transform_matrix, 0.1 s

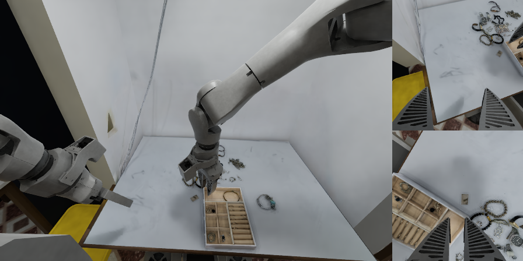R 162 -23 59, 11 -6 -99, 81 58 6, 31. L 62 274 145, 38 -14 -91, -35 -94 0, 119. Base. Camera -236 23 577, 85 0 -53, 1 -100 2
right matrix: -0.569 0.814 0.113 0.162 0.815 0.577 -0.057 -0.023 -0.111 0.060 -0.992 0.059; gripper: 0.031
left matrix: 0.853 -0.354 0.383 0.062 -0.324 -0.935 -0.143 0.274 0.409 -0.002 -0.912 0.145; gripper: 0.119
base: 0.000 0.000 0.000

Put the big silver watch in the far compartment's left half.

right matrix: -0.625 0.770 0.127 0.181 0.770 0.635 -0.059 -0.020 -0.126 0.061 -0.990 0.060
left matrix: 0.854 -0.354 0.382 0.062 -0.324 -0.935 -0.143 0.274 0.408 -0.001 -0.913 0.145
